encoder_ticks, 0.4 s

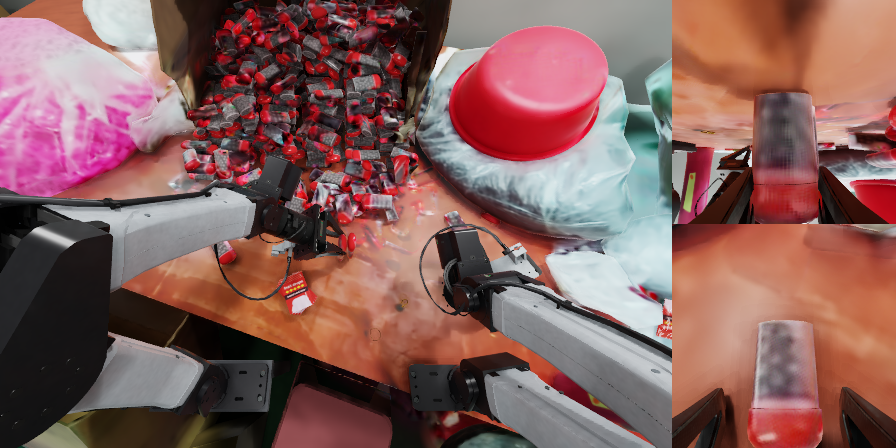R joints 8 70 17 -21 42 67, 192 -315 17, 29 -63 -72, -90 -43 1, 69. L joints -22 98 48 -20 45 -119, 260 -2 57, -3 -75 -66, 100 -3 -1, 38. Camera 54 1 555, 45 1 -89, 0 -100 0
2144,2849,2237,1813,2527,2812,69,1798,3160,2597,1818,2558,695,38

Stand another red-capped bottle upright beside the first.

2144,2849,2237,1813,2527,2812,69,1796,3159,2610,1804,2540,700,27
